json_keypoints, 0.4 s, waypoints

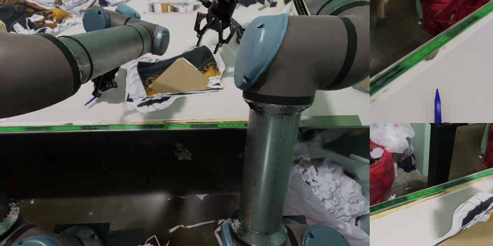R 618 -105 158, -62 37 -69, 48 87 4, 60. L 520 299 40, -47 51 -72, 73 68 0, 7. Camera 74 -3 733, 41 -2 -91, -4 -100 1
{"right": {"points": [691.7, -149.3, 241.0, 598.3, -139.8, 156.2, 637.1, -69.8, 159.1]}, "left": {"points": [577.3, 238.6, 126.4, 530.3, 308.7, 40.0, 510.4, 290.1, 40.0]}}

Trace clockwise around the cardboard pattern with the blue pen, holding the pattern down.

{"right": {"points": [692.2, -148.7, 241.0, 598.6, -140.0, 156.3, 637.2, -69.7, 158.9]}, "left": {"points": [576.1, 244.7, 115.1, 525.8, 313.4, 30.1, 511.2, 299.8, 30.0]}}
